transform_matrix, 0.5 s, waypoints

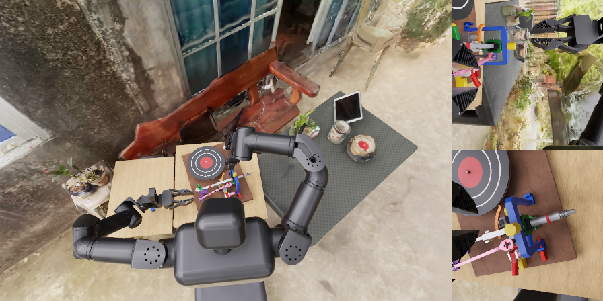R 395 -57 257, -9 22 -97, -100 3 10, 20. L 276 144 189, 4 -100 -3, -100 -4 0, 24. Camera -93 -20 1300, 49 -3 -87, -9 -100 -2
right matrix: -0.050 -0.995 -0.086 0.395 -0.974 0.029 0.224 -0.057 -0.220 0.095 -0.971 0.257; gripper: 0.020
left matrix: -0.003 -0.999 0.037 0.276 -0.026 -0.037 -0.999 0.144 1.000 -0.004 -0.026 0.189; gripper: 0.024

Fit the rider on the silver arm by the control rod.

right matrix: -0.559 -0.823 0.096 0.506 -0.724 0.542 0.427 -0.154 -0.404 0.169 -0.899 0.191; gripper: 0.021
left matrix: -0.003 -0.999 0.038 0.276 -0.028 -0.037 -0.999 0.144 1.000 -0.004 -0.028 0.189
